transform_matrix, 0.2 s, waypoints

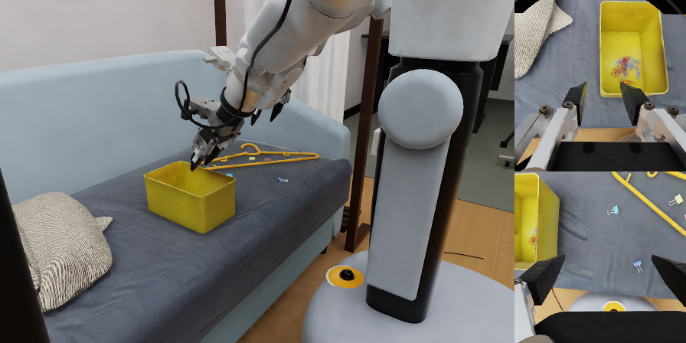R 413 19 194, 38 14 -92, 4 -99 -14, 97. L 371 309 179, 59 -1 -81, -2 -100 0, 40. Camera -156 846 484, 53 -75 -40, -82 -58 0
right matrix: 0.926 0.037 0.376 0.413 -0.017 -0.990 0.140 0.019 0.378 -0.136 -0.916 0.194; gripper: 0.097
left matrix: 0.810 -0.024 0.586 0.371 -0.020 -1.000 -0.013 0.309 0.586 -0.001 -0.810 0.179; gripper: 0.040

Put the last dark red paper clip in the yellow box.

done
